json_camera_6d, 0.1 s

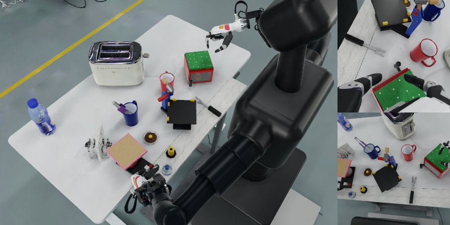R 199 -293 1328, -44 85 29, -89 -46 1, 32, tips -16 106 204, -18 160 210, -23 117 143, -43 121 142, -62 127 142. L -79 232 1165, 43 -43 79, -77 29 57, 62, tips 0 105 184, 6 192 188, 14 135 130, 34 139 128, 53 146 128. Camera 1135, 0 -59 -81
{"right": {"position": [0.199, -0.293, 1.328], "rotation": [-0.147, 0.255, -0.956, -0.888, -0.460, 0.014], "gripper": 0.032, "thumb": [-0.016, 0.106, 0.204], "index": [-0.018, 0.160, 0.210], "middle": [-0.023, 0.117, 0.143], "ring": [-0.043, 0.121, 0.142], "little": [-0.062, 0.127, 0.142]}, "left": {"position": [-0.079, 0.232, 1.165], "rotation": [0.478, 0.854, 0.204, -0.765, 0.291, 0.574], "gripper": 0.062, "thumb": [0.000, 0.105, 0.184], "index": [0.006, 0.192, 0.188], "middle": [0.014, 0.135, 0.130], "ring": [0.034, 0.139, 0.128], "little": [0.053, 0.146, 0.128]}}

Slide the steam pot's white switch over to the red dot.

{"right": {"position": [0.199, -0.293, 1.328], "rotation": [-0.147, 0.256, -0.955, -0.888, -0.460, 0.014], "gripper": 0.038, "thumb": [-0.016, 0.106, 0.204], "index": [-0.018, 0.160, 0.210], "middle": [-0.023, 0.117, 0.143], "ring": [-0.043, 0.121, 0.142], "little": [-0.062, 0.127, 0.142]}, "left": {"position": [-0.074, 0.233, 1.167], "rotation": [0.484, 0.853, 0.195, -0.758, 0.297, 0.581], "gripper": 0.070, "thumb": [0.000, 0.106, 0.184], "index": [0.006, 0.191, 0.188], "middle": [0.014, 0.135, 0.130], "ring": [0.034, 0.139, 0.128], "little": [0.053, 0.146, 0.127]}}
